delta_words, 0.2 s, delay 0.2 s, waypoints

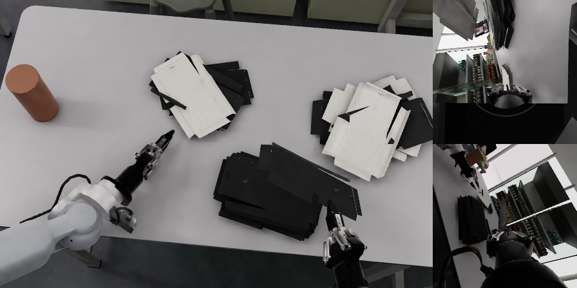R 218 947 247, -12 19 97, 37 -90 22, 1. L -106 1079 441, 56 22 80, -26 96 -9, 25. Camera 1117, 0 93 36, 100 0 0

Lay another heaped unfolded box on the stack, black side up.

R left 10 down 10 near 11 tipaway 1 cw 1 tipright 14 close 1 L right 0 tipaway 0 close 1
